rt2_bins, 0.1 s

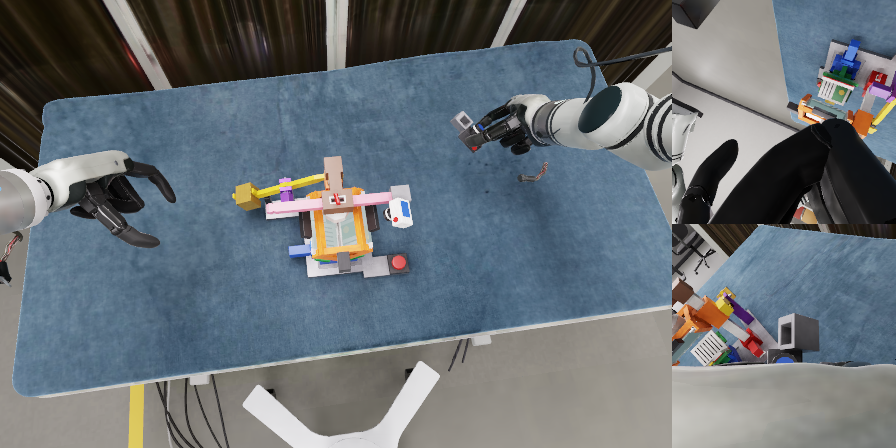R 492 -260 156, 25 84 -48, 69 -50 -53, 25, tips -17 97 108, -35 119 134, -30 86 77, -42 86 60, -61 81 54. L 371 198 265, -34 -76 -55, 90 -9 -43, 73, tips 15 81 127, 33 142 144, 31 83 84, 45 84 67, 61 81 58. Camera 147 10 760, 35 -5 -93, -14 -99 0

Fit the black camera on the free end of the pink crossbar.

0 122 135 136 140 133 124 255 128 128 128 128 128 128 128 128 128 128 128 128 128 128 128 126 119 132 128 141 128 55 128 128 128 128 128 128 128 128 128 128 128 128 128 128 128
